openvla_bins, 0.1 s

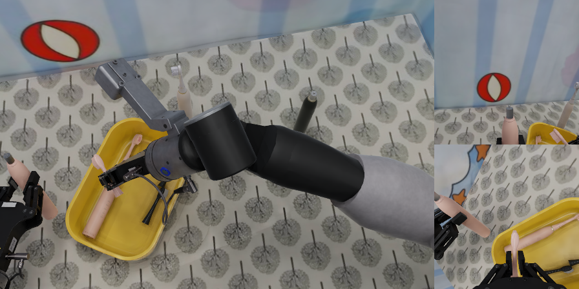R -166 49 718, -65 23 72, 63 -37 69, 8. L -284 54 685, 10 -79 61, 99 -1 -17, 24. Camera 837, 0 -38 -93

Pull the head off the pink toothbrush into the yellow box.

131 135 133 125 136 124 0 123 125 131 137 124 128 0
